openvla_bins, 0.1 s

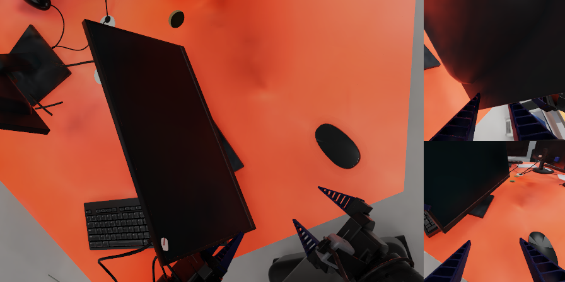R 184 124 709, -55 -54 64, 55 -81 -21, 78. L 46 183 759, 67 -74 11, 34 17 -93, 43. Camera 862, -42 -7 -90

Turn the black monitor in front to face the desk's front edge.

128 128 128 128 128 128 196 124 130 129 129 129 131 8
